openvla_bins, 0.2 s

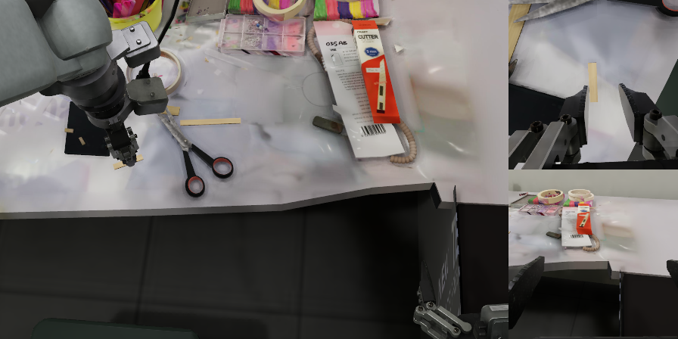R 250 107 870, -5 -74 68, 100 -5 1, 100. L -182 -23 1048, 4 43 90, 41 82 -40, 26. Camera 972, 0 -45 -90

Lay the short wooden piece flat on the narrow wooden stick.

128 128 128 128 128 128 255 127 128 133 125 125 133 63
